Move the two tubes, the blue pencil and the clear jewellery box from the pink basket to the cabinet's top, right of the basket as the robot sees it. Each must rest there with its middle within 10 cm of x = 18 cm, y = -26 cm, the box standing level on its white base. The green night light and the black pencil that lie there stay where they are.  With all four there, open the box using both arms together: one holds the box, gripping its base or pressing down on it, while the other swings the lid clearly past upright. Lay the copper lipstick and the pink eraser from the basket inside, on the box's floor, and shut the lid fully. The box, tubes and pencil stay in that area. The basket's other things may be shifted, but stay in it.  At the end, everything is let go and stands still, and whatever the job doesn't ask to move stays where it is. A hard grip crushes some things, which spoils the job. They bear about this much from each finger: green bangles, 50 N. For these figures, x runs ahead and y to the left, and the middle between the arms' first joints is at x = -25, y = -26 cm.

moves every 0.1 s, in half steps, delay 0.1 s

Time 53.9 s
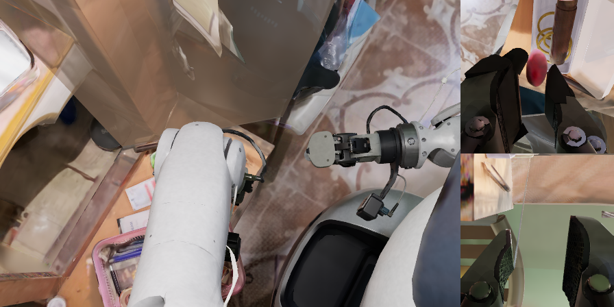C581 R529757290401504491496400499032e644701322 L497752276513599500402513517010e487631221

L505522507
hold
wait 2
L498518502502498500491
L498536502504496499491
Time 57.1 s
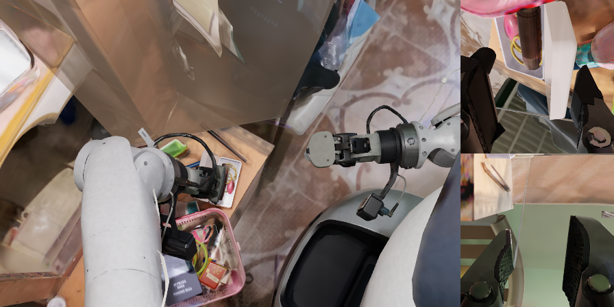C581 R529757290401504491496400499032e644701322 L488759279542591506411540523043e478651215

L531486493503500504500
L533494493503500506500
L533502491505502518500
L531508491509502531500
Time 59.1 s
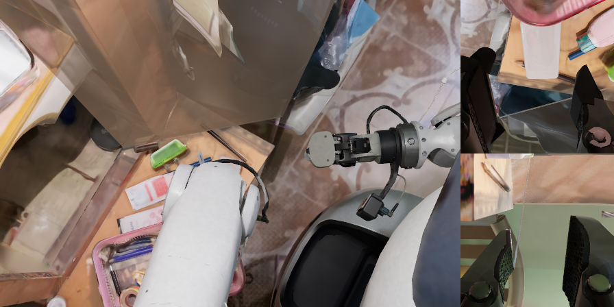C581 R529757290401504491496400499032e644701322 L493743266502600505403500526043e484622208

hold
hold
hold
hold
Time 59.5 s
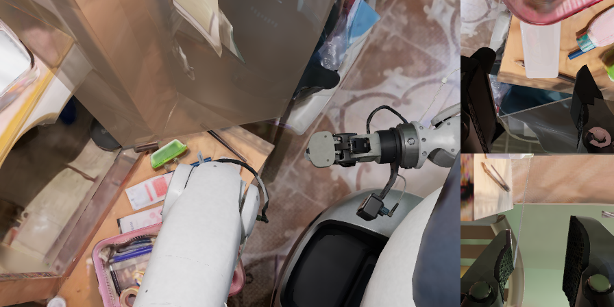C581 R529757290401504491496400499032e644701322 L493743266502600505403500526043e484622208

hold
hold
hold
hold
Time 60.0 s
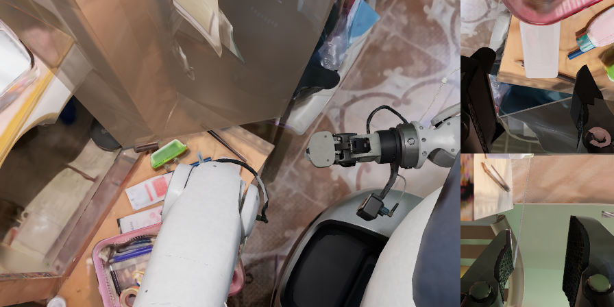C581 R529757290401504491496400499032e644701322 L493743266502600505403500526043e484622208

done
